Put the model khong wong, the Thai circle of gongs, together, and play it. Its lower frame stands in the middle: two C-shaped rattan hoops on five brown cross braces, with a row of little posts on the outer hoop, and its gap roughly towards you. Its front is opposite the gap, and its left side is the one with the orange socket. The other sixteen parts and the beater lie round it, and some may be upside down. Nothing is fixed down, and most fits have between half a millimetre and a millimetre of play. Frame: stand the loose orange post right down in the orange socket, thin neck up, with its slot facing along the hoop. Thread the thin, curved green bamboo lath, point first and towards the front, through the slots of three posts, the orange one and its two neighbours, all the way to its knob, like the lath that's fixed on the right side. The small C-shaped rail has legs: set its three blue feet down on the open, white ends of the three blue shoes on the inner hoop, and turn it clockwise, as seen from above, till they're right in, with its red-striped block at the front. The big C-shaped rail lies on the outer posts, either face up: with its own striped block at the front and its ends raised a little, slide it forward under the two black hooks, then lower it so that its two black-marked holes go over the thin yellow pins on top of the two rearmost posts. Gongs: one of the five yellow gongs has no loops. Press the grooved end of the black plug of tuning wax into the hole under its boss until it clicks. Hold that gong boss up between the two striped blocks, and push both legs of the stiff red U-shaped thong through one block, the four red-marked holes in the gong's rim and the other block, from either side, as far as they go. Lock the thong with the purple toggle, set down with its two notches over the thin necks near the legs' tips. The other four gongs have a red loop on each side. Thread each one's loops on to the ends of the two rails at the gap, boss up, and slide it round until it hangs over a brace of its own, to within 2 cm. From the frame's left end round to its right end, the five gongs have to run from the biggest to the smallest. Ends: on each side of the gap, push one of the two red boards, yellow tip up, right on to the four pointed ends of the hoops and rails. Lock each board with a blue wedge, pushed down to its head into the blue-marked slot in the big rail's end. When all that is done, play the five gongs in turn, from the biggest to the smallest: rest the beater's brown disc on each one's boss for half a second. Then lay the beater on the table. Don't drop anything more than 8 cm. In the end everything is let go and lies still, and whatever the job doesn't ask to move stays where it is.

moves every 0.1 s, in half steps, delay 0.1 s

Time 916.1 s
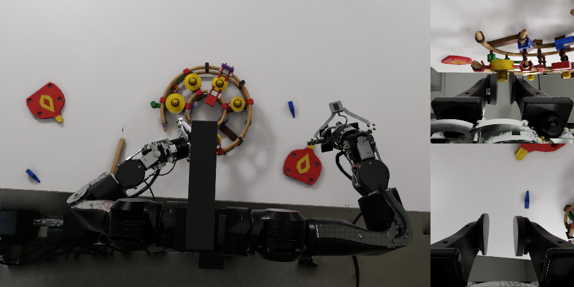C581 R577856320492589546402501481031e597797248 L502870313579550535462496592016e421832264

L504502504
L504502504
L504502504
L504502504
L504502504
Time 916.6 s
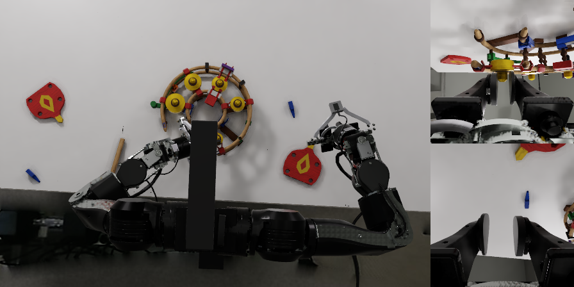C581 R577856320492589546402501481031e597797248 L503870314579550535462496592016e422833264

L502502502
hold
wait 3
L508502506500492502490
L514502509500484502490
L512502507502486502490
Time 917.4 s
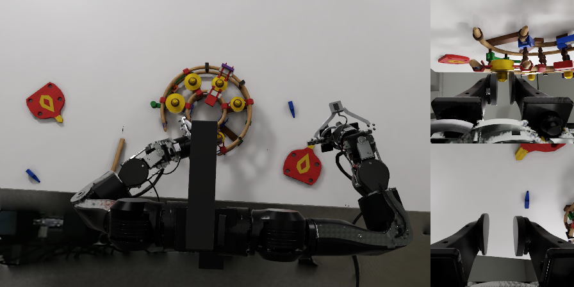C581 R577856320492589546402501481031e597797248 L505870315577550539457496590016e424834264

L510502506502486500490
L508502506500482500490
L508502506498482502490
L508502506498482502490
L508502508500484500490
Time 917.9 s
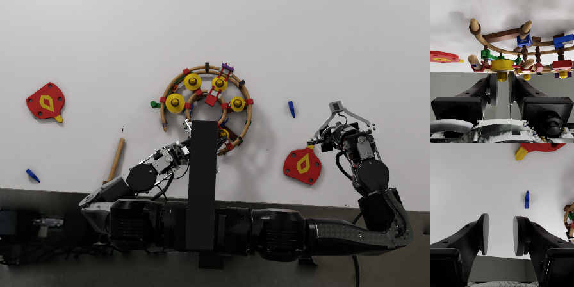C581 R577856320492589546402501481031e597797248 L508870317571550549446496584016e428837262

L508502506500484500490
L506502506500486500490
L506502506498488502490
L504502506498488502490
L504502504498490500490
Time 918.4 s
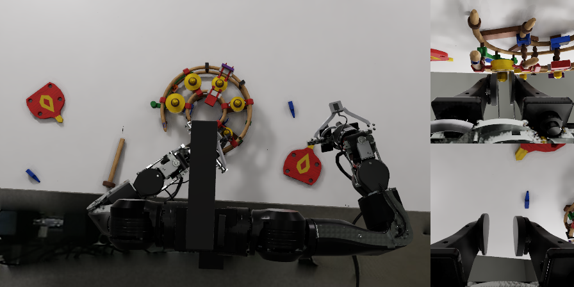C581 R577856320492589546402501481031e597797248 L510870318566550556437495577016e432839259

L502504504500490500490
L502504504500490500490
L502502504500492500490
L502502502498494500490
L502502502498494500490
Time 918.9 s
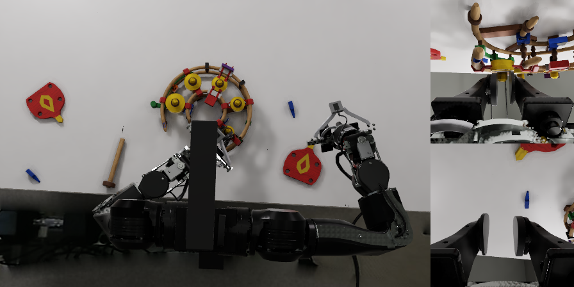C581 R577856320492589546402501481031e597797248 L511870319562550561432495573016e435840258

L502502504500494500490
L502502504500494500490
L502502504498492500490
L502502504498492500490
L502502502500492500490
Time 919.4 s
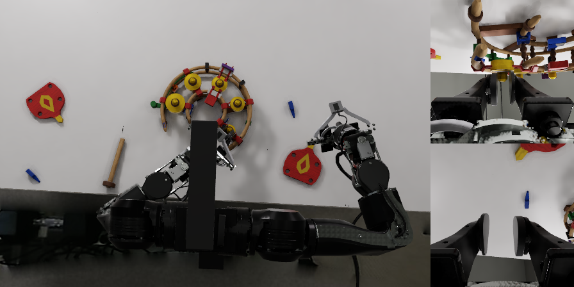C581 R577856320492589546402501481031e597797248 L512870320558550564428496569016e438841257

L502502502500492500490
L502504504498492500490
L502504502
hold
hold
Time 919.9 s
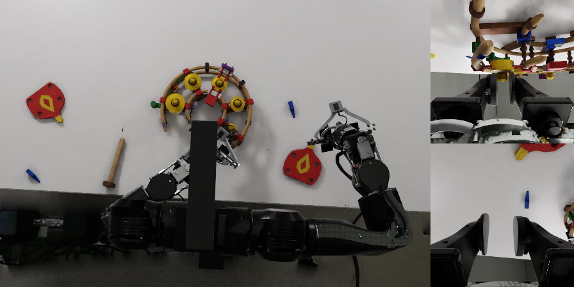C581 R577856320492589546402501481031e597797248 L512870321555550567425496566016e440842257

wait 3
L498502500500500502516
L498502500500500502516
L498502500500500502514
hold
hold
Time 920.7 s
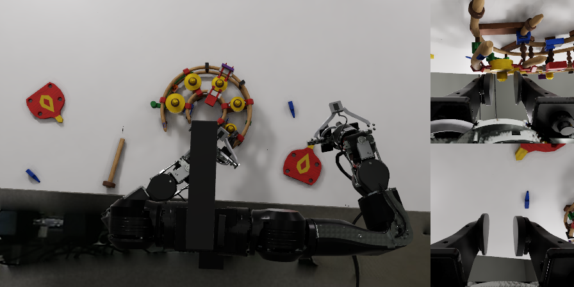C581 R577856320492589546402501481031e597797248 L512870321555550567424496565031e440842257

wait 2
L498488498
L496476496
L496466494
L494466496
L492472496
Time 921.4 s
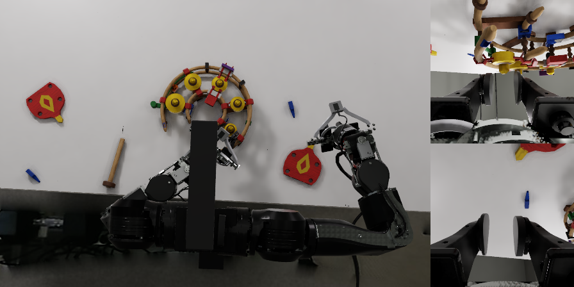C581 R577856320492589546402501481031e597797248 L512866320555551566425496566031e439842257

L492470498
L492468498502498498500
L492466498
L492466496
L492470496
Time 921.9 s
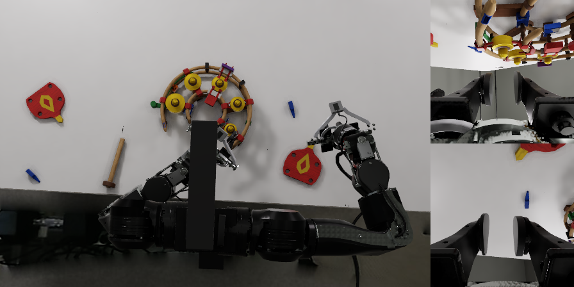C581 R577856320492589546402501481031e597797248 L511859319555551566425496566031e438841256

L494482500
L496492502
L496496502
L496496502
L496496502
L496496502
hold
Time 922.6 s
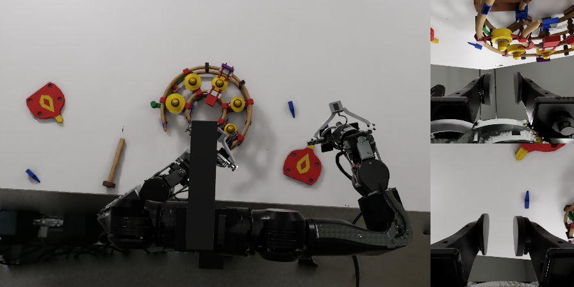C581 R577856320492589546402501481031e597798248 L510857318555550567425496565031e437841256

hold
hold
R504514500498508500500e496512502
R510546498490528498500e482544507
R506584490478552501500e461582516
R481612481470566507500e441606522
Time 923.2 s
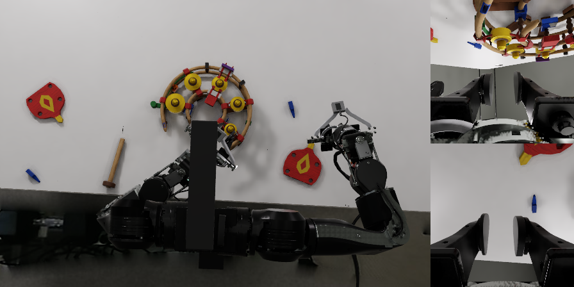C581 R581864318502592539400502500031e593804249 L510856319555550567424496565031e437841256

R451616472467566513500e427608525
R433600469469556515500e427592523
R439566479479536513500e445562516
R464528494492514506500e472528509
R488506503
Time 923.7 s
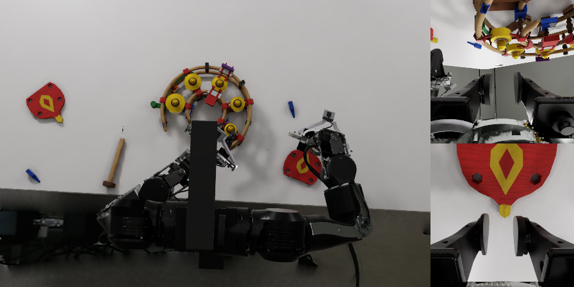C581 R570884311505599516408499538031e581821253 L510856319555550567424496565031e437841256

R500500504
hold
R502498504
hold
hold
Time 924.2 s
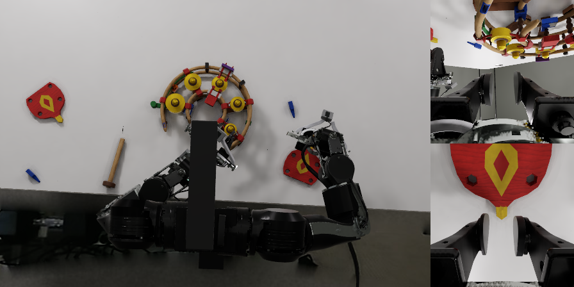C581 R570883312506598517408499539031e581822253 L510856319555550567424496565031e437841256

hold
hold
R500500500500500500507
R500500500500500500507
hold
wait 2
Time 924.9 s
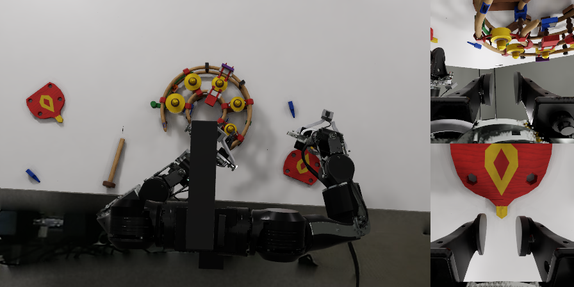C581 R571883312506598517408499539037e580822253 L510856319555550567424496565031e437841256

hold
R500506500
R500510500
R498514500
R496514500
R496512500
R496510500
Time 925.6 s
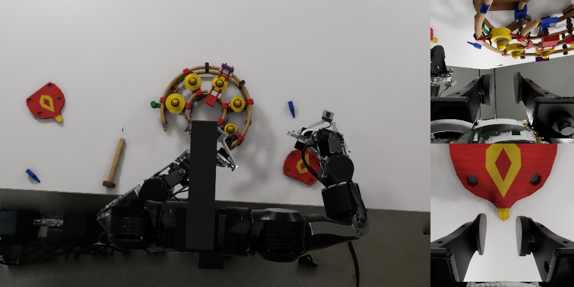C581 R571886312507598516408500540037e580823254 L510856319555550567424496565031e437841256

R496510500
R496508500
R496508500
R496508502
R494508500
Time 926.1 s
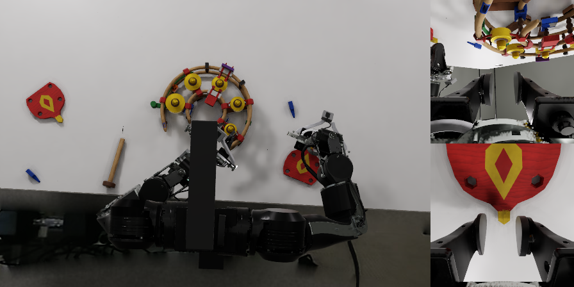C581 R571887312507598516408500540037e579823254 L510856319555550567424496565031e437841256

R494506500
R496506500
R496506500
R496506500
R496506500
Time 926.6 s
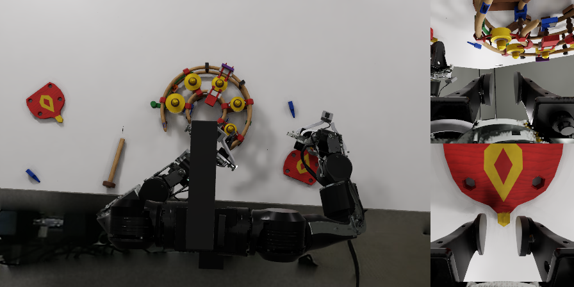C581 R571889312507598516408500540037e578824254 L510856319555550567424496565031e437841256

R496508500
R496508500
R494508500
R496506500
R496504500
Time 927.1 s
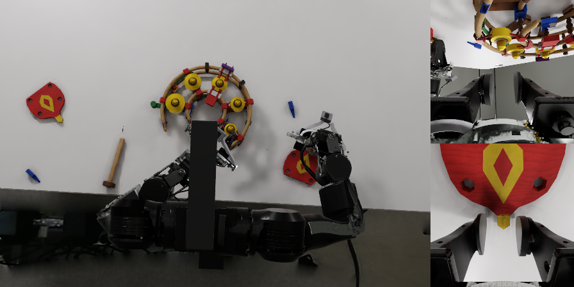C581 R571890312507598516408500540037e578824254 L510856319555550567424496565031e437841256

R496502500
R494500500500498502462
R496500500500498502463
R496500500500498502477
R498500500500500500485
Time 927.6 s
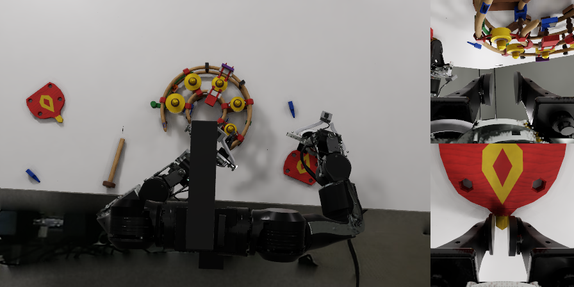C581 R571890312506598516408500539016e578824254 L510856319555550567424496565031e437841256

R498500500500500500485
R498500500500500502485
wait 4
R500488500
R500478498
R500468500
R506464500
R506464500
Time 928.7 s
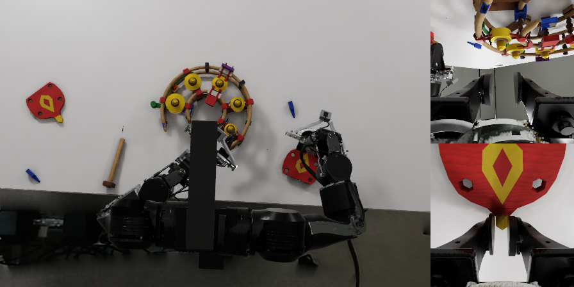C581 R570886312505598517408498538016e579823254 L510856319555550567424496565031e437841256

R506468500
R506468500
R506466500
R506464500
R506464500
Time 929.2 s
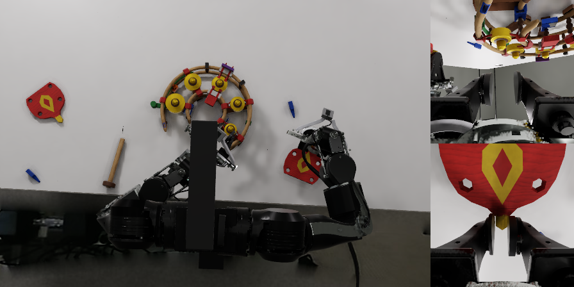C581 R570879312505599516408498538016e582820253 L510856319555550567424496565031e437841256

R506464500
R506466500
R506478504
R504488504
R504494502
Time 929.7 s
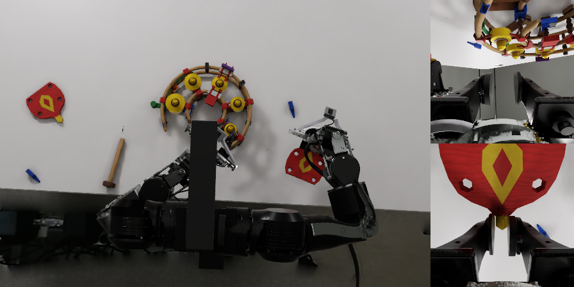C581 R570874312505598516408499538016e584818253 L510856319555550567424496565031e437841256

R504496502
R504496500
R504496500
R502496500
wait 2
R508498506502498496490e502498500
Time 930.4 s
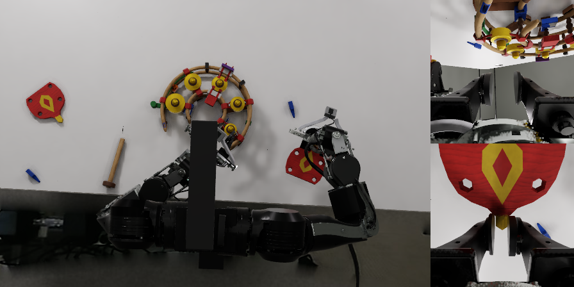C581 R571873312506598517408499539016e585817253 L510856319555550567424496565031e437841256

R527494521511492484490e504494502
R552486542523482469490e510488504
R573472561530470455490e516480503
R579454577538460444490e520474505
R574434589541450438490e522470505
R558418594541440434490e524466505
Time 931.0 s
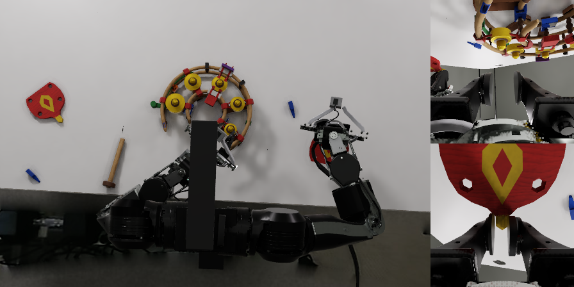C581 R587865328533581548406529516016e588813254 L510856319555550567424496565031e437841256

R534410593539432434490e524462503
R508408584535428436490e524460503
R481418567528426441490e524460501
R462434550520426445490e522460499
R453454530510430452490e518464499
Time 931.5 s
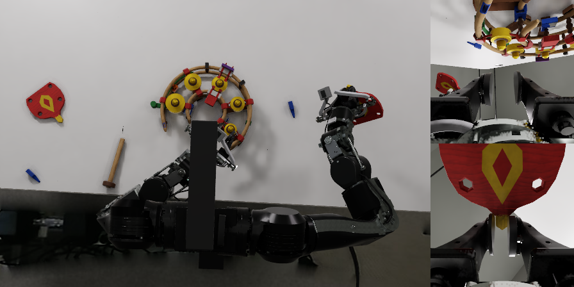C581 R587844347522544587436574479016e593805254 L510856319555550567424496565031e437841256

R453470514504438458490e516466497
R458484504501448466490e512472497
R468494497499460474490e510478498
R482498495497478484490e506486498
R492500496498490492490e502494500
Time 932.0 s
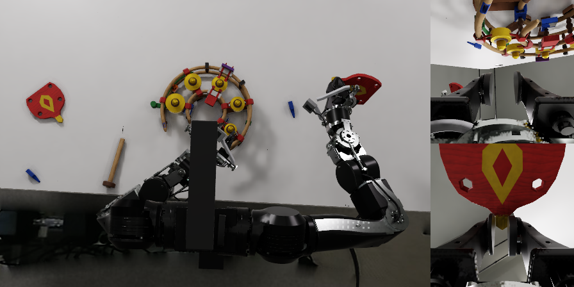C581 R578841348497541591469586460016e596799254 L510856319555550567424496565031e437841256

R496498500
hold
hold
hold
R496502500500496498490e500500500
R492508498500490494490e500500500
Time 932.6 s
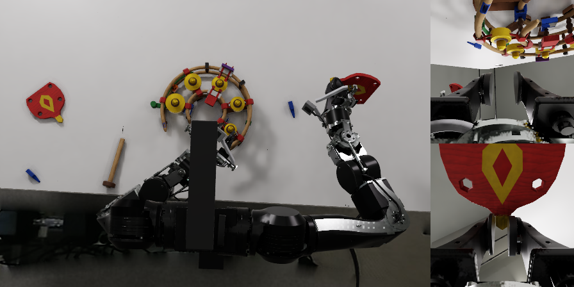C581 R577840348495541591471587459016e596798254 L510856319555550567424496565031e437841256

R484518493497480486490e500498500
R477530485493470480490e502496500
R473544477487460475490e502494500
R473558465483454471490e502492502
R474570449477450469490e504490502
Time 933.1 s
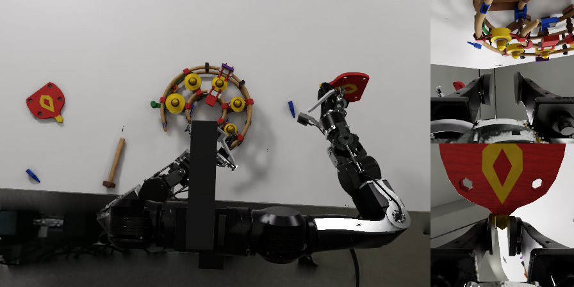C581 R570848344476549584501586450016e596797254 L510856319555550567424496565031e437841256

R481584431469448467490e504490500
R494590416463446466490e504490500
R510596400458446464490e504490500
R527594387454450464490e504490500
R543586378448456464490e504490500
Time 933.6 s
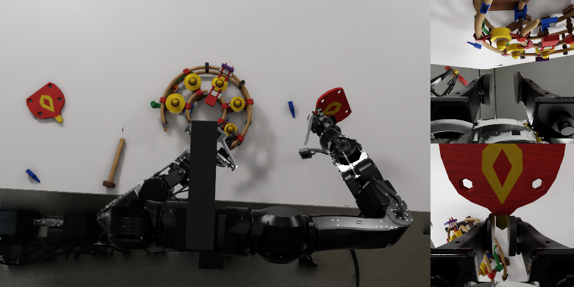C581 R567870321463580546552559438016e597795254 L510856319555550567424496565031e437841256

R557572376448462464490e504490500
R567558379451466466490e504490500
R571544387453472470490e502492500
R570528401457480472490e502492500
R561516419465486475490e502494500
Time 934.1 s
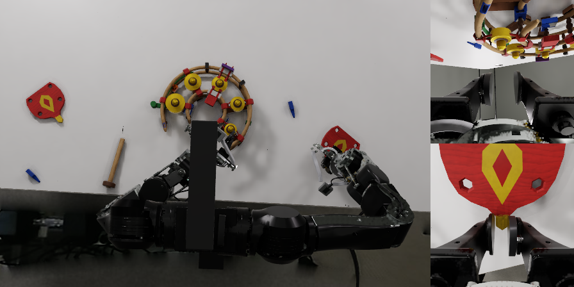C581 R582884292481598498580514442016e598793254 L510856319555550567424496565031e437841256

R548508440473490483490e502496500
R531504465484494491490e500498500
R515502485494498494490e500498500
R506500498
hold
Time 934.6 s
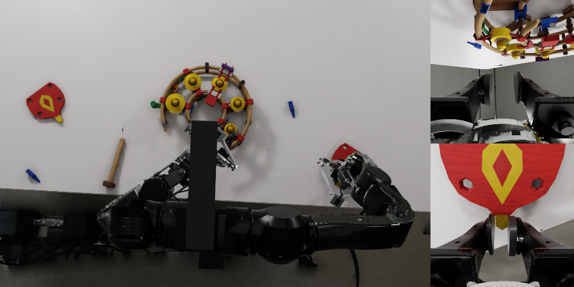C581 R589885284489598485584501445016e598792254 L510856319555550567424496565031e437841256

hold
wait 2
R502506498
R500508498502500498490
R500510498
R498510498504500498490
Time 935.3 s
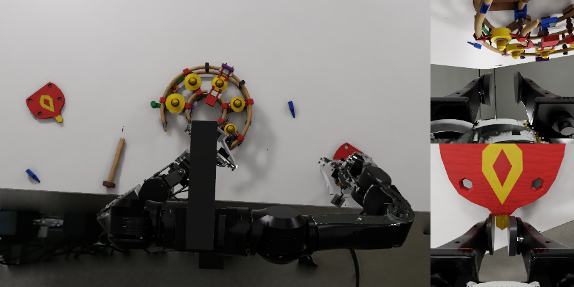C581 R590885284491599486584500445016e598792254 L510856319555550567424496565031e437841256

R496512498
R494512496
R494510496
R496508498502500500490
R496508498
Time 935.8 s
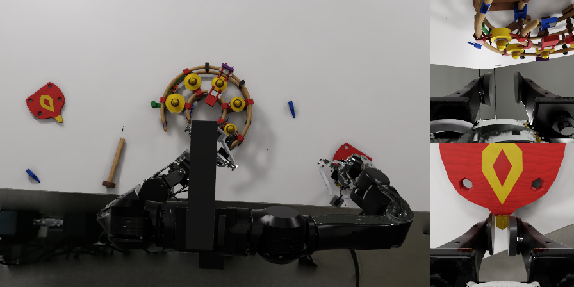C581 R590887284493599488584500445016e598793254 L510856319555550567424496565031e437841256

R494508496
R494510498
R494510498502498500490
R496510498
R496508498
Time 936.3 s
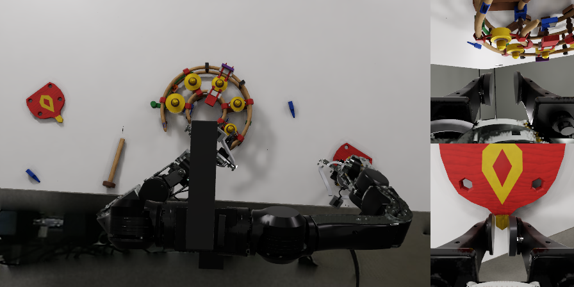C581 R590888284494599490584500445016e598794254 L510856319555550567424496565031e437841256

R494508498
R496510498502500500490
R496510498
R496508496
R496506498
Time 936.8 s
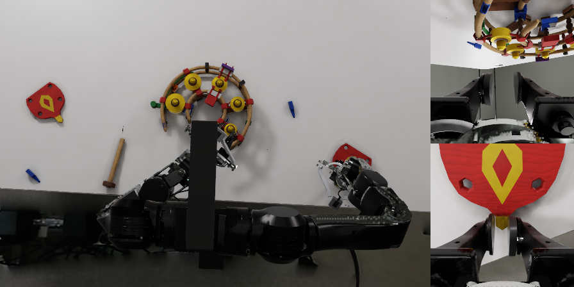C581 R590889284494599490584500446016e597795254 L510856319555550567424496565031e437841256

R496504498
R494504498
R494504498
R496502498
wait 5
R498502500500500500516
R498500500500500500516
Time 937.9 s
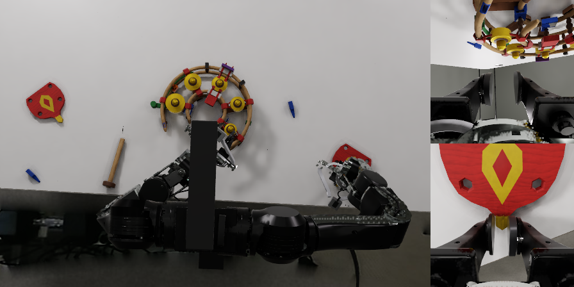C581 R590890284494599491584500446017e597795254 L510856319555550567424496565031e437841256

R498500500500500500513
R504498500
R506498500
R504498502
hold
R502486502
R502476502
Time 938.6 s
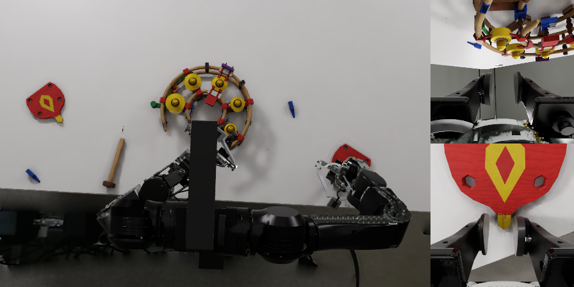C581 R589890284494599490584500446030e597794253 L510856319555550567424496565031e437841256

R504468502
R504466504
R502464506
R502474506
R502474506502502500507
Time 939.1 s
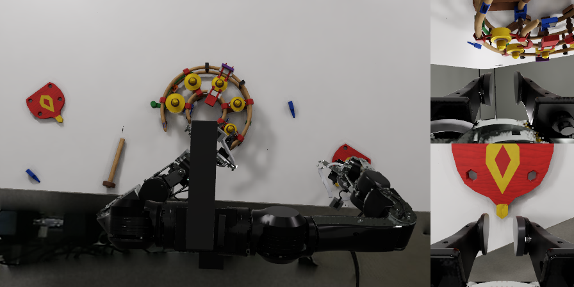C581 R590883284495599490584499446030e599790252 L510856319555550567424496565031e437841256

R502470504502502500507
R502464504
R504464504
R504466504
R502474506
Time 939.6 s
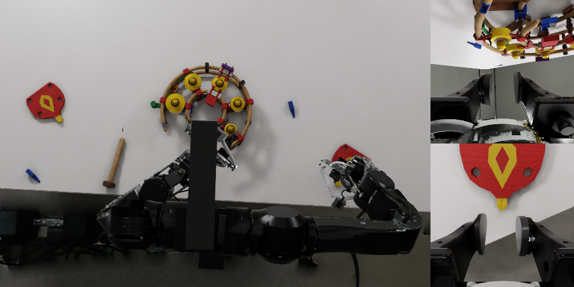C581 R590877284494599491584500446037e600785251 L510856319555550567424496565031e437841256

R502486504
R500494504
R500496502
R500496502
R500498502
R498498504
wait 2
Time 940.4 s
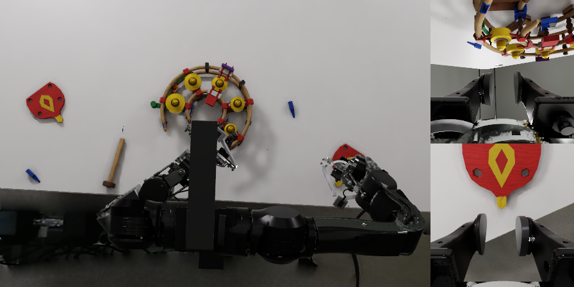C581 R590875284495599491584500446037e600784250 L510856319555550567424496565031e437841256

R490500506502502504500e500504500
R469502523508504512500e498512502
R436504549519508521500e496522504
R401504570527514533500e492536504
R378494587534522545500e490546502
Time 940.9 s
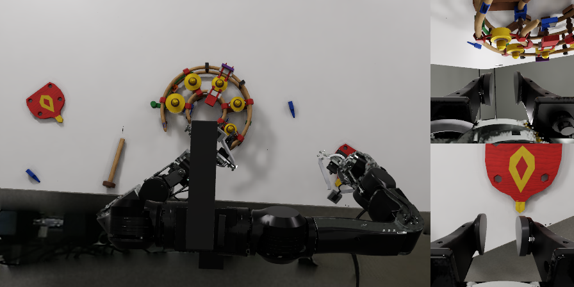C581 R580874294482598504579517441037e599787250 L510856319555550567424496565031e437841256

R370480596538528550500e486554499
R374466595538536552500e484560493
R384452593536544557500e479562487
R406442586532552557500e475564481
R433438577526556555500e473562475
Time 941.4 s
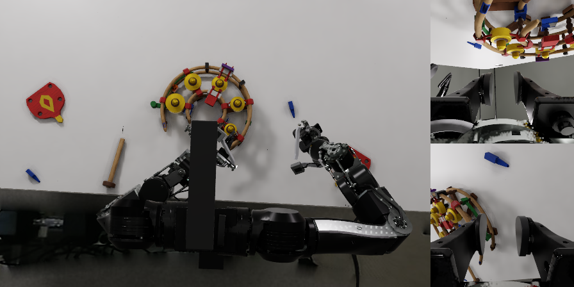C581 R553863319452574547537566434037e596799249 L510856319555550567424496565031e437841256

R459440562520556553500e471558471
R484446549514554549500e471550469
R501458534508550544500e473542469
R511470522504544536500e475536471
R512482509501534526500e479526477
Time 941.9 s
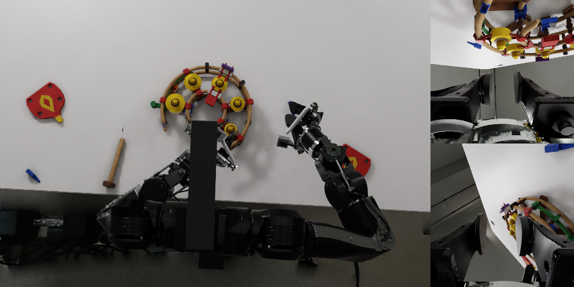C581 R550849332456548576479577440037e590810244 L510856319555550567424496565031e437841256

R508492504501520516500e487516485
R502500498498508506500e494508492
hold
hold
hold
